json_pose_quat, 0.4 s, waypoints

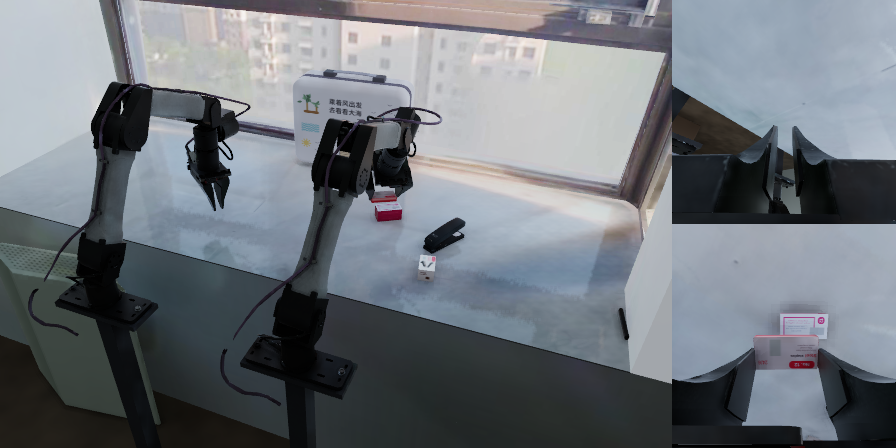R 536 -224 92, 52 34 -78, 53 -85 -1, 67. L 352 164 75, -4 2 -100, 80 -60 -5, 16. Camera -645 -562 794, 78 31 -55, 37 -93 0
{"right": {"position": [0.536, -0.224, 0.092], "rotation": [0.097, -0.907, -0.259, -0.317], "gripper": 0.067}, "left": {"position": [0.352, 0.164, 0.075], "rotation": [0.017, -0.894, -0.448, 0.016], "gripper": 0.016}}

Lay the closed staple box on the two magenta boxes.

{"right": {"position": [0.560, -0.230, 0.074], "rotation": [0.093, -0.915, -0.251, -0.300], "gripper": 0.064}, "left": {"rotation": [0.022, -0.893, -0.450, 0.012]}}
